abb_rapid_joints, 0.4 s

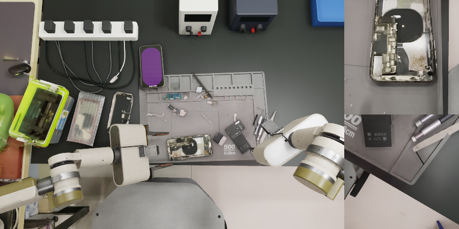R joints -11 46 -99 -99 -83 -158, 482 -325 124, 0 0 -100, 57 -82 0, 83. L joints 29 69 -90 -76 37 18, 460 -45 69, 9 -70 -71, -99 -13 0, 84. Camera 457 -76 811, 14 2 -99, 1 -100 -1
T_ROB_R: MoveAbsJ [-11.1,46.2,-99.5,-98.9,-83.4,-158.5], vmax, fine, tool0;
T_ROB_R: g_MoveTo 83.5;
T_ROB_L: MoveAbsJ [28.6,69.1,-90.0,-75.9,36.8,18.2], vmax, fine, tool0;
T_ROB_L: g_MoveTo 84.0;

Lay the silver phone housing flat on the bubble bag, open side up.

T_ROB_R: MoveAbsJ [-10.7,45.6,-99.7,-98.6,-83.5,-158.5], vmax, fine, tool0;
T_ROB_R: g_MoveTo 83.9;
T_ROB_L: MoveAbsJ [29.6,70.6,-88.5,-74.7,36.5,18.0], vmax, fine, tool0;
